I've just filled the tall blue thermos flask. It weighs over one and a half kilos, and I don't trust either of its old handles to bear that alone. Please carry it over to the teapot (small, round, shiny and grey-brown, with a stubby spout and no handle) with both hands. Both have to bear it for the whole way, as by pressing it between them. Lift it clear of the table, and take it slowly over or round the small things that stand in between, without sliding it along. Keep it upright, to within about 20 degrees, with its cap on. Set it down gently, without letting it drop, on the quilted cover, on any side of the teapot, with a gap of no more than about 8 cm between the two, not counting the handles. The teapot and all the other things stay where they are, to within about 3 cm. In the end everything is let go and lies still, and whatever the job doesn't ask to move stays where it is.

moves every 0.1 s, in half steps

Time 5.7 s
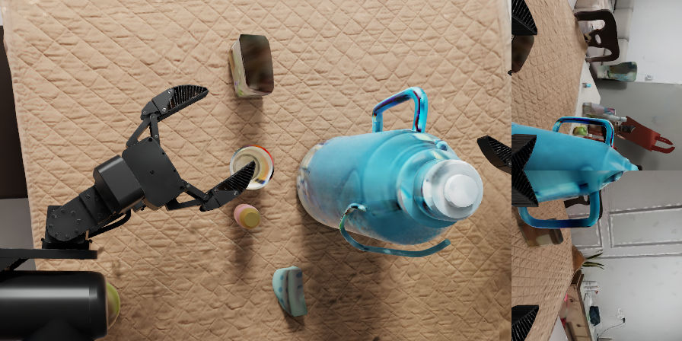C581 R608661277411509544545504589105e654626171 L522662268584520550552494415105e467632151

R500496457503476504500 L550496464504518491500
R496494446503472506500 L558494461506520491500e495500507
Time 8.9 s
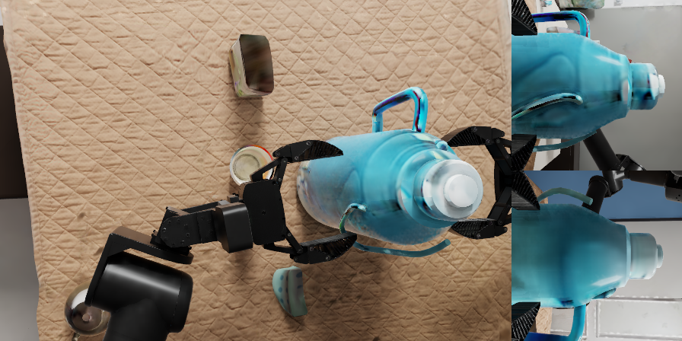C581 R584659247400500497497500600101e659621176 L562659244599500517517500401105e472635156

R479500496 L514498501
R485500497 L512498500
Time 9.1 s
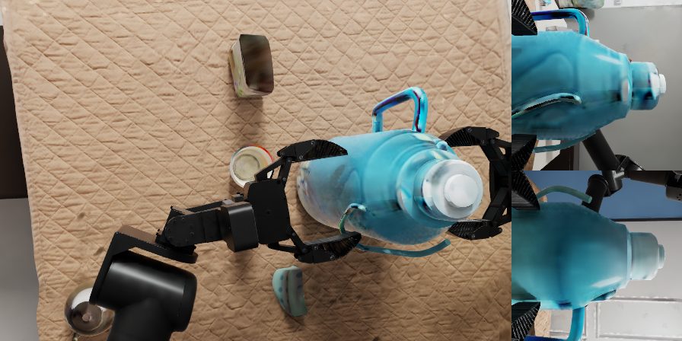C581 R583659247400500497497500600101e659622176 L563659244599500517517500401105e472636157

R489500496 L510498500500502500500e490500510
R487500496 L508498499e486500513
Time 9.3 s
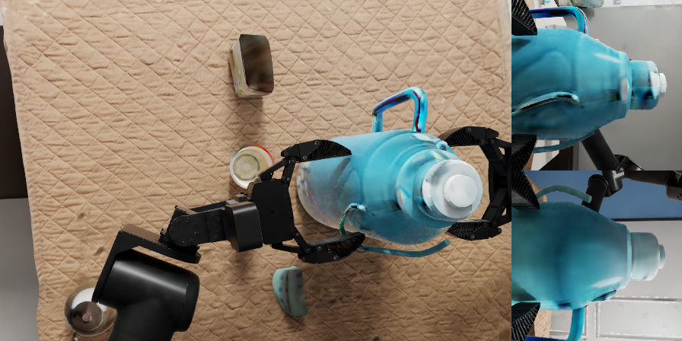C581 R582659247400500497497500600102e659622176 L564658244599500517517500401105e472636157

R487500494 L506498499
R487500494 L508500499
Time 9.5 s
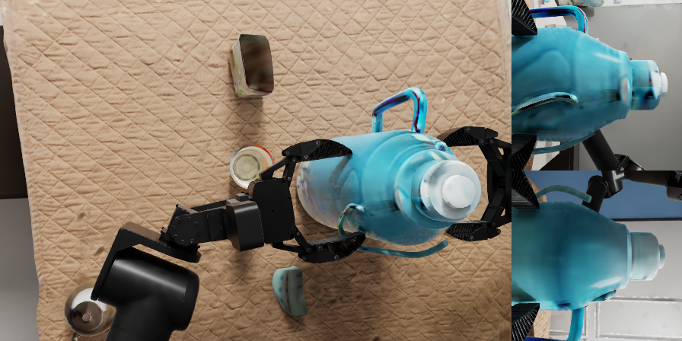C581 R582658246400500497497499600103e659622176 L564658244599500516516500401106e471636158

R487500494498498502493 L508498499500500498490
R487498494498498502492 L508496499500502498490
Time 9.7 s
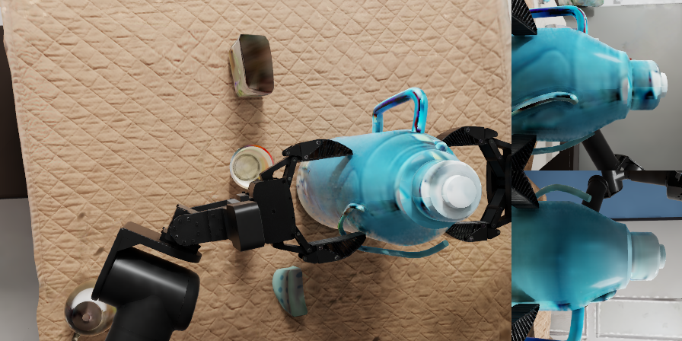C581 R582658246400500497497500600104e659622176 L564658244599500516516500401106e471636158

R487496494498498502485 L510494498502502498483
R484496493500498502485 L510492498502500498483
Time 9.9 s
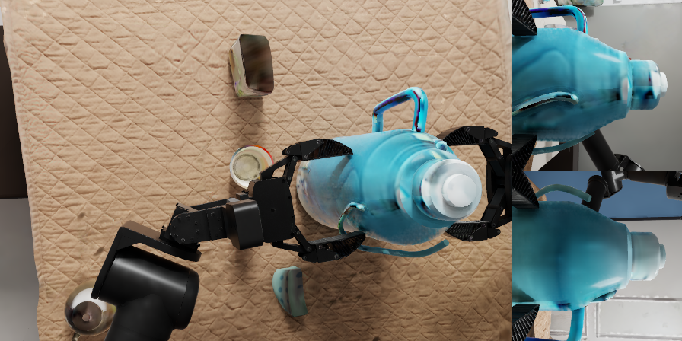C581 R582658247400500497497500600104e659622176 L564658245599500516516500401105e471636158

R485494495501498504485 L511490496502500498484e493498505
R485492495 L512488498e491498506
